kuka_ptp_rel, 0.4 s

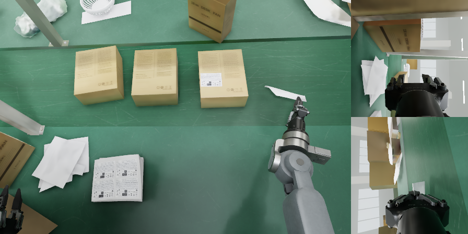R joints -82 45 32 95 138 20 9, 543 -550 104, 88 -32 -34, -32 11 -94, 2. L joints 153 -69 -36 -126 -120 -15 45, 210 346 181, 98 17 -10, 10 2 99, 49. Camera 152 -200 872, 39 9 -92, 3 -100 -9

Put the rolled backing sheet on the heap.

R: PTP_REL {A1 -3.06, A2 1.64, A3 2.85, A4 2.89, A5 -1.91, A6 -0.37, A7 -1.38}
R: GRIP(0.0)
L: GRIP(49.5)
